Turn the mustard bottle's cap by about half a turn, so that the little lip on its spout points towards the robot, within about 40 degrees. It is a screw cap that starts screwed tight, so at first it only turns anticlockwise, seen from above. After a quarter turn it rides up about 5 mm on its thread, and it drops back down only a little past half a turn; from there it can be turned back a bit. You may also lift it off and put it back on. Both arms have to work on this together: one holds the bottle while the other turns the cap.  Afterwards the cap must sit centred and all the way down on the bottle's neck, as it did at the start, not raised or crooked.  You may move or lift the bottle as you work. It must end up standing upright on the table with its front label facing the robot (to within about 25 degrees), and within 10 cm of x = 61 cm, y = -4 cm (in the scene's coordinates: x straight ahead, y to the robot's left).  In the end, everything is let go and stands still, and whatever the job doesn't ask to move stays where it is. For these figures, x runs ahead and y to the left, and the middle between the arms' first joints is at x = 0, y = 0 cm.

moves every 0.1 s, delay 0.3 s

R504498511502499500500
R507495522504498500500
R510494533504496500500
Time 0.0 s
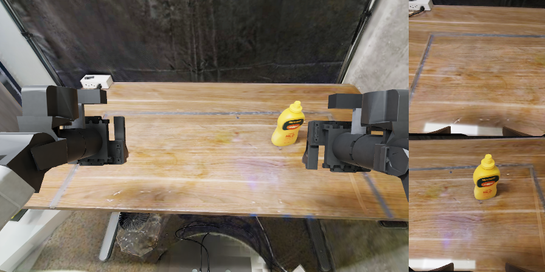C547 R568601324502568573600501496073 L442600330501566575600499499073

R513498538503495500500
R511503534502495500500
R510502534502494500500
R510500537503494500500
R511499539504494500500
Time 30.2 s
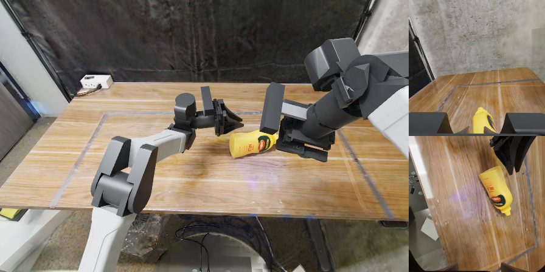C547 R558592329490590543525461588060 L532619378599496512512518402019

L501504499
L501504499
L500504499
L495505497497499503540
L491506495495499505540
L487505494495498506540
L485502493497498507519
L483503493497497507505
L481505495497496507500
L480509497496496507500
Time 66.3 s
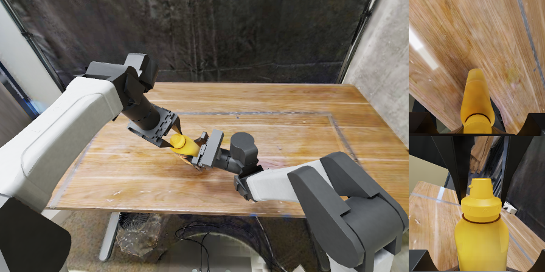C547 R484626354408504540535459584043 L479605345516590540547458578036

R497495499 L498499500497484492490
R497495499 L498498500498486493490
R497495499 L497498500499490495490
R497495499 L497498500500493497490
R497495499 L498498500501496498490
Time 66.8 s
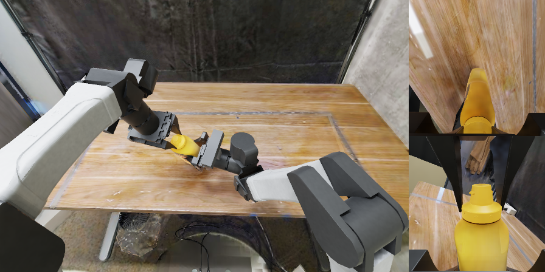C547 R483626354408503540535458584043 L480606345516591539525459587036

R498495499 L498498500501497498490
R498495499 L498498500
R498495500 L498498501
R498495500 L498498501
R498495500 L498498501
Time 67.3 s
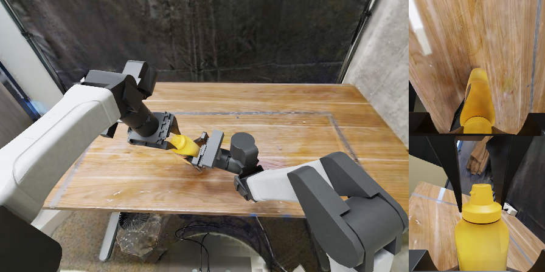C547 R483626353408503539534458584043 L480606345516591539521459589036

R498496500 L498498501
R498496500 L498499501
R498496500 L498499501
R498497500 L498499501
R498498500 L498500501
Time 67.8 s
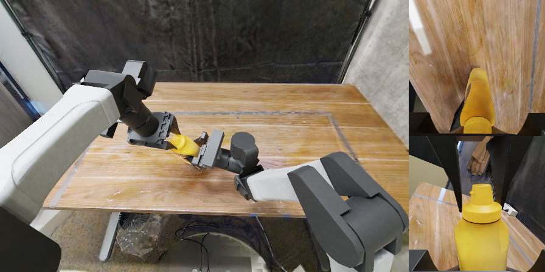C547 R483625353408503538533458584043 L480605345516591539521458589036

R499498500 L498500501
R499498500 L498501501
L498501501
L498501501
L498501501
L498501501
L498501501500498499527
L498501501500498499527
R501502501 L498501500499499499519
R513515506495507498490 L498498499
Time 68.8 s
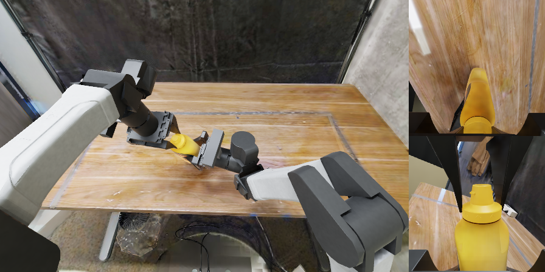C547 R482624353407502536532456584043 L480605345516590540520457588043

R518521511493510497490 L498494499
R518521511493510497490 L499493499
R516521509494509497490 L499494499
R514519507495508498490 L499494499
R511515506496506498490 L499493500
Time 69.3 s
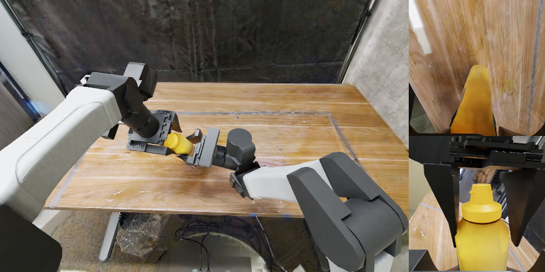C547 R478619351405499530527453584043 L480607345515591539520459589061

R506508505498504499490 L499492499
R503503504 L498487497
R501502503 L497482495
R501502502 L497473494503500499500
L496466493504500499500
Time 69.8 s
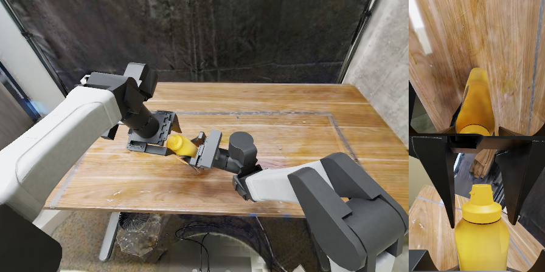C547 R481624352407502536532457584043 L480607344515592537520460590061

L491462488505500499500
L486460483506500499500
R499502500 L478464478506501499500
R499502500 L474469476507502499500
R505503511495497501490 L471476473506503499500
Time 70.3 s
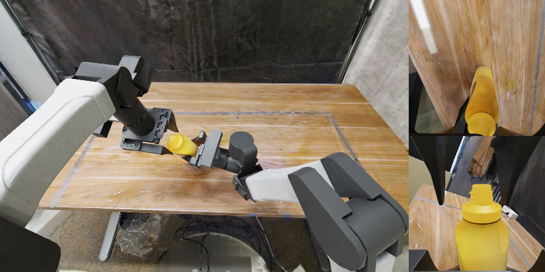C547 R482623353407502537533456584043 L477601340514593535518463591061

R511504522491495502490 L471487468502504500500
R516502533488493504490 L482496476500504500500
R515497535487492506490 L494500486500505500500
R511494530487490506490 L502502491500505500500
R508495526487488506490 L502502493499504500500
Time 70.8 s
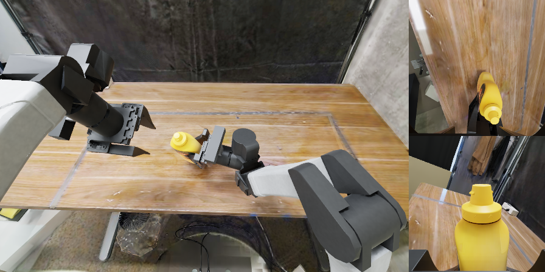C547 R487626359407504537533462587043 L464591332514590541515457589061

R507496523488488506490 L501501493500504500500
R507497521487489505490 L501501494500503500500
R508498519487489504490 L501501494
R507496519488490504490 L500499497
R507496518490490505490 L500498498
